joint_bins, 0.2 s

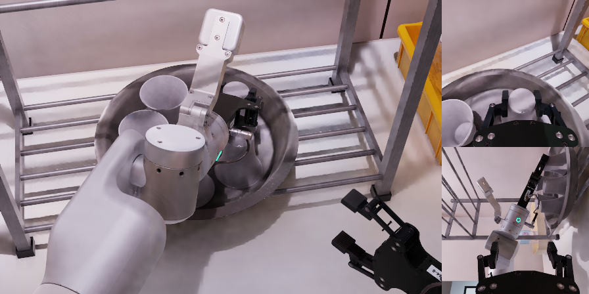R joints -8 39 -13 -120 126 8 -9, 468 -126 184, 82 57 0, 0 0 -100, 69. L joints -66 2 65 -42 -60 24 8, 729 -57 120, 79 -42 -45, -47 -88 -1, 35. Camera 116 76 782, 62 -12 -78, -18 -98 0

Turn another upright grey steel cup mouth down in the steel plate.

128 128 128 128 128 128 128 255 128 129 128 127 128 128 128 0
